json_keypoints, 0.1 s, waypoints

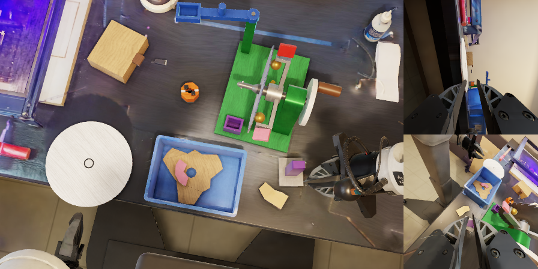R 265 -173 176, -9 57 -82, 80 54 28, 13. L 129 270 18, 100 -5 1, -1 -5 100, 26. Camera 107 1 1068, 23 4 -97, 18 -98 0
{"right": {"points": [276.2, -240.9, 273.9, 251.8, -182.0, 170.9, 278.4, -164.1, 180.3]}, "left": {"points": [9.4, 275.6, 16.9, 128.9, 268.9, 41.4, 129.6, 271.3, -4.7]}}

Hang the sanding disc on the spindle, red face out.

{"right": {"points": [276.1, -240.1, 274.6, 251.7, -181.9, 171.1, 278.8, -163.3, 180.8]}, "left": {"points": [11.6, 278.3, 12.6, 131.1, 271.5, 37.5, 131.9, 274.2, -8.6]}}
